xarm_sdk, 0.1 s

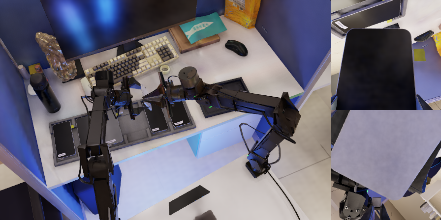R 352 -4 264, 48 83 -28, -65 12 -75, 7. L 405 -24 182, -6 -83 -55, 90 -28 33, 76. Camera -226 225 1209, 45 -24 -86, -48 -88 -1
right.set_servo_cartesian([352.4, -3.9, 264.1, -110.4, 36.5, -42.6])
right.set_gripper_position(68)
left.set_servo_cartesian([404.6, -23.8, 182.5, 149.4, 50.2, 48.1])
left.set_gripper_position(735)

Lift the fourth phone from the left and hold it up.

right.set_servo_cartesian([352.2, -4.2, 263.0, -110.5, 36.5, -42.5])
right.set_gripper_position(0)
left.set_servo_cartesian([404.6, -23.7, 182.3, 149.5, 50.3, 48.2])
left.set_gripper_position(598)
